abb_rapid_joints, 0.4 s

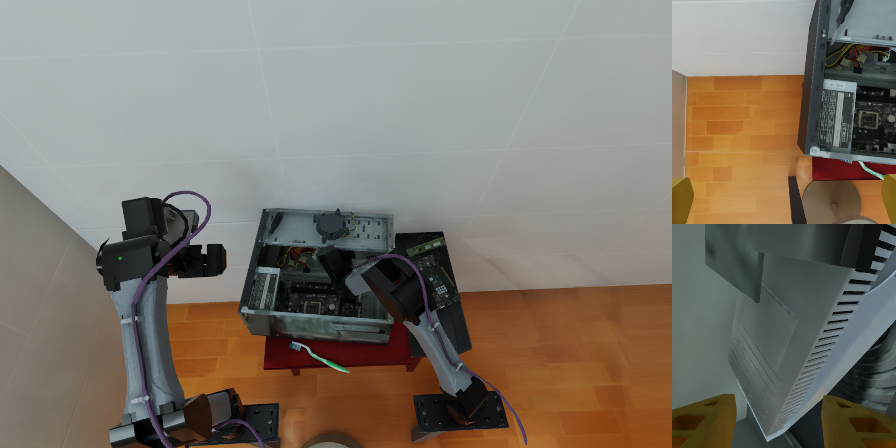R joints 37 141 77 17 36 114, 478 -31 53, 79 -15 -60, -61 -6 -79, 38. L joints 12 76 98 -83 7 11, 274 308 428, 48 -2 -88, -1 -100 2, 93. Camera -118 16 1108, 57 -1 -82, -5 -100 -2
T_ROB_R: MoveAbsJ [37.2,141.5,76.9,16.6,36.4,113.8], vmax, fine, tool0;
T_ROB_R: g_MoveTo 37.6;
T_ROB_L: MoveAbsJ [12.0,76.3,97.8,-83.3,6.9,10.9], vmax, fine, tool0;
T_ROB_L: g_MoveTo 92.9;

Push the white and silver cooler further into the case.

T_ROB_R: MoveAbsJ [36.1,142.4,77.3,18.0,40.8,113.5], vmax, fine, tool0;
T_ROB_R: g_MoveTo 37.9;
T_ROB_L: g_MoveTo 93.0;
